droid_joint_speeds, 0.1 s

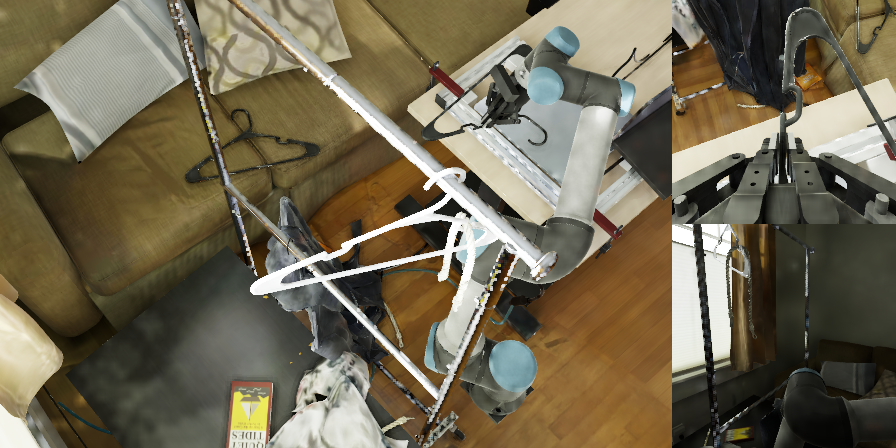R joints -239 -74 66 -65 -69 -133, 464 -342 395, 18 41 -89, 94 -34 3, 7. Camera -101 641 1963, 34 -29 -90, -65 -76 0

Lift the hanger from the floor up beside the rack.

[-0.04, 0.10, -0.01, -0.04, -0.07, -0.17, 1.00]
